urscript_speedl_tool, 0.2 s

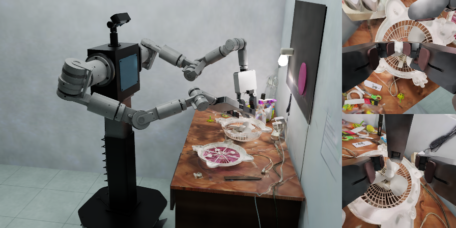R 449 711 1932, 74 46 49, 66 -34 -67, 101. L 479 733 1960, 14 97 -19, -82 0 -57, 21. Camera 862, 0 34 94, 100 0 0

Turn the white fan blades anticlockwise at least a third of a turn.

speedl(in_tool([-0.022, -0.009, 0.026, 0.00, 0.00, 0.00]), a=5) # right
rq_move(0) # right
speedl(in_tool([-0.007, -0.001, 0.048, 0.00, 0.00, 0.00]), a=5) # left
rq_move(203) # left
